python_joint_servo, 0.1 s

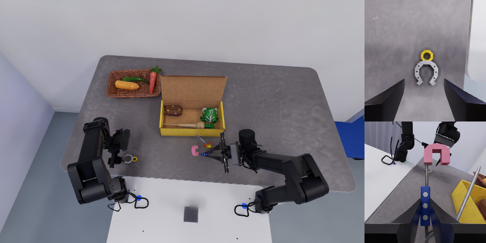R joints 22 81 20 28 -70 -53, 180 -55 105, -9 98 -20, 93 16 33, 14. L joints 20 73 42 -64 15 110, 173 322 52, 2 -27 -96, -100 -4 -1, 59. Camera -160 45 957, 50 2 -86, 7 -100 2
right.servo_j([0.376, 1.418, 0.355, 0.482, -1.224, -0.932])
right.gripper.move(0.014)
left.servo_j([0.349, 1.267, 0.741, -1.109, 0.268, 1.916])
left.gripper.move(0.059)

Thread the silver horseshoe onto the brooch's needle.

right.gripper.move(0.000)
left.servo_j([0.366, 1.262, 0.717, -1.092, 0.244, 1.941])
left.gripper.move(0.061)
